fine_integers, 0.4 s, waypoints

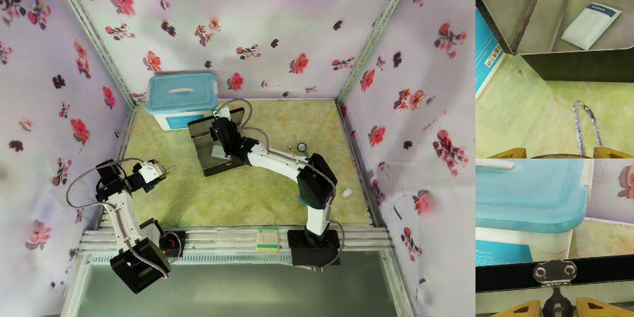R 416 68 245, 90 29 -33, 30 -95 0, 14. L 232 285 185, 69 -56 -46, -72 -54 -43, 29. Camera -165 -3 950, 50 -1 -87, -1 -100 0
41581,6771,24486,-23937,-3668,-17022,1410,23227,28453,18491,21683,-14532,15760,2925

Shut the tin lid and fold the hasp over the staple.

35561,4521,20245,-24621,-2516,-17639,892,23224,28460,18501,21693,-14525,15754,1929
